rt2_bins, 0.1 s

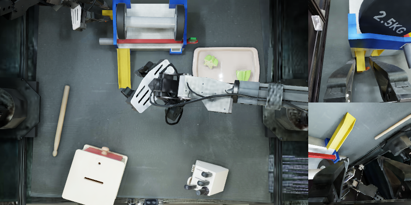R 76 60 160, 11 59 -80, -74 58 33, 56. L 312 146 52, 1 -77 -63, -100 -2 2, 27. Camera -1 1 854, 3 -1 -100, 1 -100 1

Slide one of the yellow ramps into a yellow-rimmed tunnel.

0 128 128 128 128 128 128 18 126 134 130 131 128 128 138
